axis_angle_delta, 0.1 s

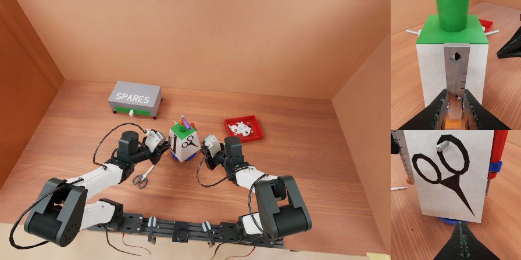R 301 -60 110, 51 70 -51, 81 -59 -1, 0. L 297 90 143, 62 -67 -41, -73 -68 0, 17. Camera -132 -47 920, 55 3 -83, 9 -100 2

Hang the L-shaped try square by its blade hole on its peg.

right rotation: -0.30 0.94 0.16 0.1
left position: 0.0 0.6 -1.1; rotation: 0.48 0.33 0.82 2.3; gripper: 0.2
